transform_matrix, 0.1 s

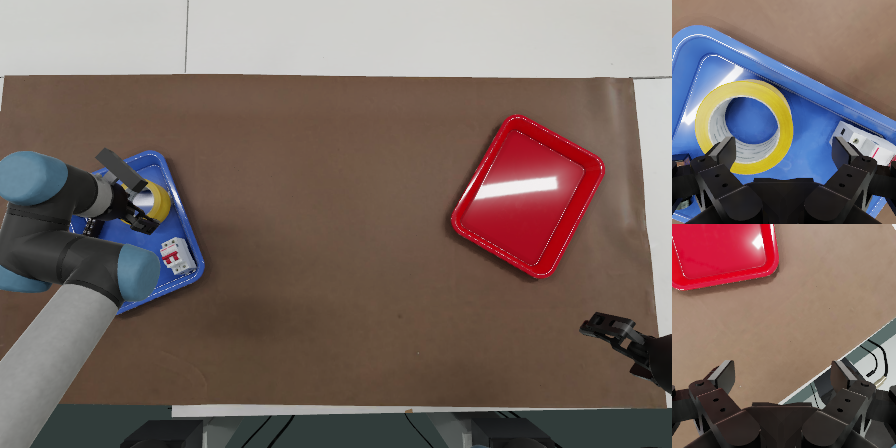R 328 -415 307, -2 0 -100, -65 -76 1, 85. L 577 422 102, 0 0 -100, -66 -76 0, 85. Camera 445 -2 876, 13 0 -99, -1 -100 0
right matrix: 0.758 -0.652 -0.024 0.328 -0.652 -0.758 0.004 -0.415 -0.021 0.013 -1.000 0.307; gripper: 0.085
left matrix: 0.755 -0.656 0.004 0.577 -0.656 -0.755 -0.005 0.422 0.006 0.001 -1.000 0.102; gripper: 0.085

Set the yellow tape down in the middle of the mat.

right matrix: 0.758 -0.652 -0.025 0.328 -0.652 -0.758 0.004 -0.415 -0.021 0.013 -1.000 0.307
left matrix: 0.755 -0.656 -0.005 0.576 -0.656 -0.755 -0.004 0.422 -0.001 0.007 -1.000 0.089; gripper: 0.048
